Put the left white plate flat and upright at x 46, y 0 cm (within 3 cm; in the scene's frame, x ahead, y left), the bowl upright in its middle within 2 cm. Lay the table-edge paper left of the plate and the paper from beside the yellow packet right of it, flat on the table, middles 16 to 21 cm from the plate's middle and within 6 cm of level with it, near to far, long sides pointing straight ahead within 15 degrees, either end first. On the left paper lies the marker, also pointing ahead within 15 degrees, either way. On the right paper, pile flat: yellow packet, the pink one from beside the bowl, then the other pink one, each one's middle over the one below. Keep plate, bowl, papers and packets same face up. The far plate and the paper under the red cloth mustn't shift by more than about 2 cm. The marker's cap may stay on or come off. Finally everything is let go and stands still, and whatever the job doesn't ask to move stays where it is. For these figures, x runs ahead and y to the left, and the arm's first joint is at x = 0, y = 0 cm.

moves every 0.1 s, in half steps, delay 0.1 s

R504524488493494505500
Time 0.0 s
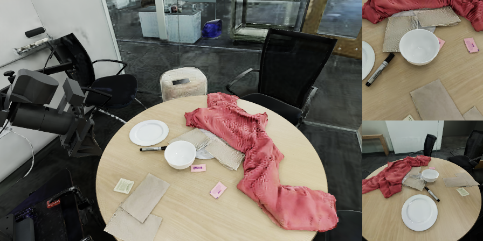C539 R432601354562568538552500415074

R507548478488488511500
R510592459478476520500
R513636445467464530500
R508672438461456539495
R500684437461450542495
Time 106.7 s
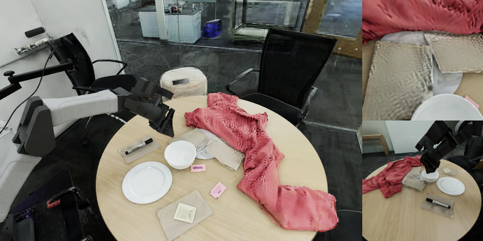C539 R481644405568569523552477418037

R503592498491502508500
R498562494491502508500
R501534497495500503500
R504516499
R506510501500500500500
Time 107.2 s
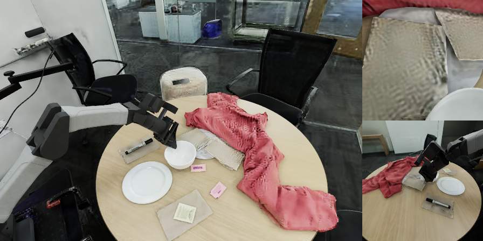C539 R480658404564574520553475419037

R502518499
R496526498495500503500
R495532496493500505500
R497536495493500505500
R501512497498502501500
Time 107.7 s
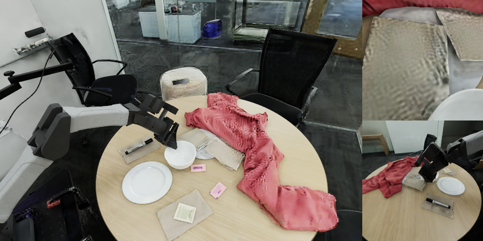C539 R479661404564575519553475419037

R507482503501502497500
R507478503
R508478502
R511476505
R511476505
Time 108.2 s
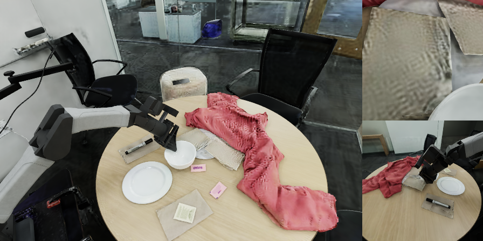C539 R479662403563576518554475420037

R511476505
R511476505
R511478505
R508482504
R504488499
R503494498
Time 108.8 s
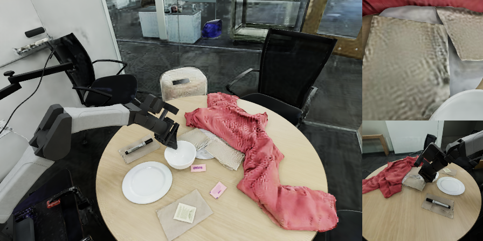C539 R480659404564574519553475419037

R501496497
R502496499
hold
hold
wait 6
R500500500502500499463
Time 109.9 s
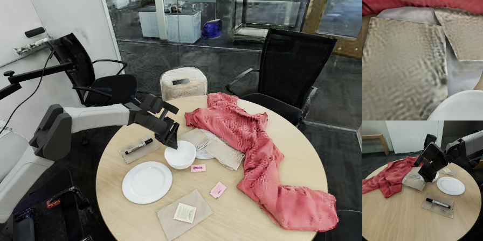C539 R480659404564574518553474419037

R500498500502500499463
R497500499500500500479
R497500499501498502495
R499500498501498502495
R497500499501498502495
R496502501
R496502501
R496502501
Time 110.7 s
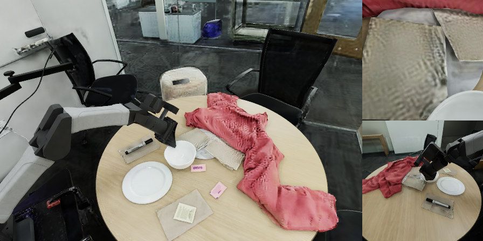C539 R481659404565574519552475419005

R496500501
R496500501
hold
hold
hold
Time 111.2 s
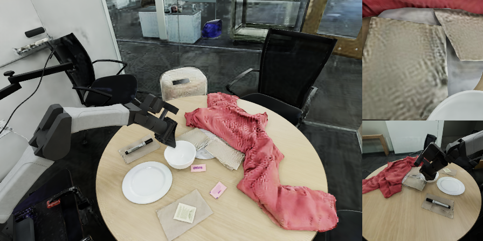C539 R480659404565574519553475419005

hold
R502466503504500495495
R505434507509500492495
R501390504515502483495
R499348503520502476495
R474360484519504478495
